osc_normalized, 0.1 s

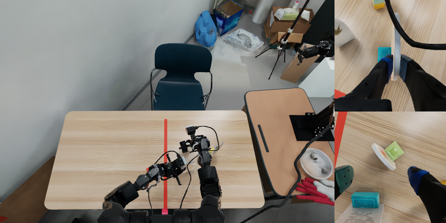R 408 -155 111, 33 20 -92, 32 -94 -9, 69. L 273 -118 131, 26 -73 -64, -93 -36 4, 5. Camera 1 -19 1253, 48 -1 -88, -2 -100 0

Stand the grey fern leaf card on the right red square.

[0.000, 0.000, 0.000, 0.000, 0.000, 0.000, -0.49, 0.002, 0.001, -0.020, 0.000, 0.000, 0.000, 1.00]
